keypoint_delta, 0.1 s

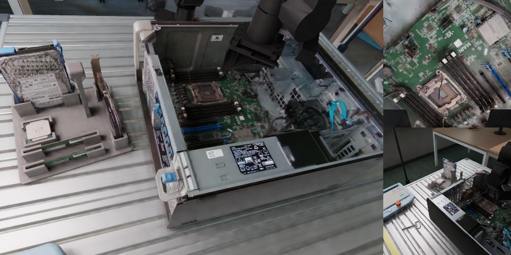R 142 328 429, 1 100 1, -40 1 -92, 27. Camera 476, 15 80 58, 98 -18 0

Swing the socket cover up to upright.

R482509504506500495492501514
